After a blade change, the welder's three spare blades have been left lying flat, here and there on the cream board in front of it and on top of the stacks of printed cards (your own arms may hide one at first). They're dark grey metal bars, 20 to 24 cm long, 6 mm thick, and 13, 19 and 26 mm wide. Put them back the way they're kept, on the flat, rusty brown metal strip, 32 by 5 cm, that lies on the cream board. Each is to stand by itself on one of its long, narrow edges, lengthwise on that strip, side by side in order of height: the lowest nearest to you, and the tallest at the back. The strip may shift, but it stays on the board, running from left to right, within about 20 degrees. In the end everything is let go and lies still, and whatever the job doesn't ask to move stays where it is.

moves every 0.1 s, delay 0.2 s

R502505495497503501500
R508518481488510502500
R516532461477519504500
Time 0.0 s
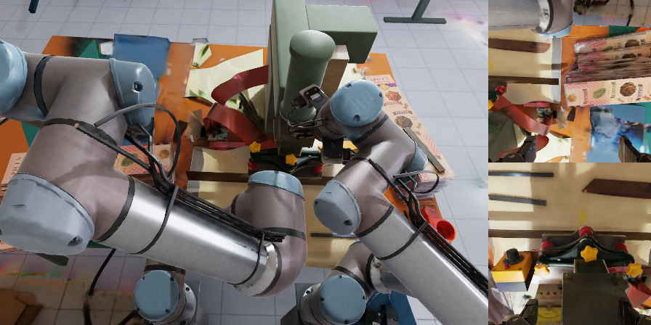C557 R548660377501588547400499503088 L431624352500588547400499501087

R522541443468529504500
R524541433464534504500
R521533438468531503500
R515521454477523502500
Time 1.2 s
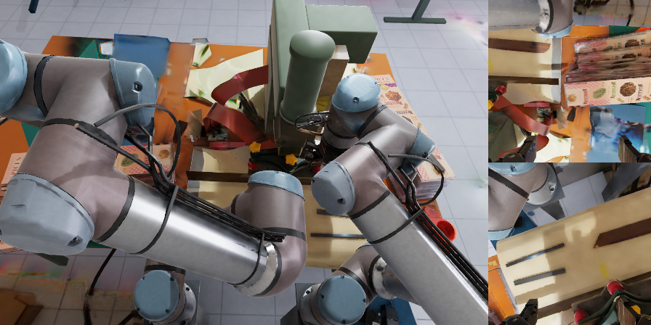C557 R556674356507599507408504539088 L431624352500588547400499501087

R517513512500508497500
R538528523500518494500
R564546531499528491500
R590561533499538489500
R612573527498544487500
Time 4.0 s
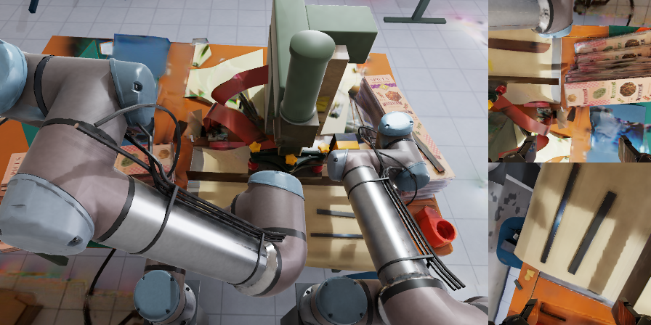C557 R611722365519598491472514595088 L431624352500588547400499501087

R505577484510526514500
R503557486508520510500
R502537489506514507500
R501521493503508504500
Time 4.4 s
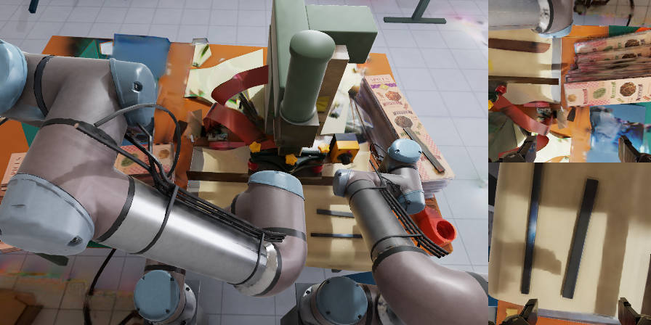C557 R613744362505600496494504600088 L431624352500588547400499501087

R500511496502504502500
R500505498
R500502499
hold
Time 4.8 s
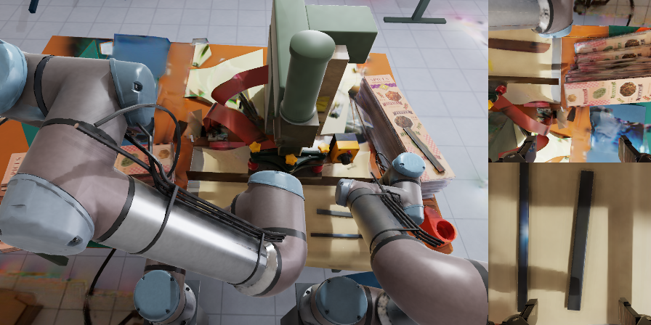C557 R614751360501600500503500600088 L431624352500588547400499501087

hold
hold
hold
hold
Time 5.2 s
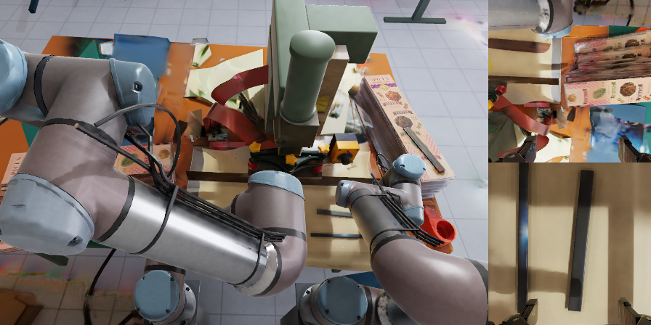C557 R614751360500600500504500600088 L431624352500588547400499501087

R499500480
R496503443
R494505424
R494505434
R495505453
R497503473
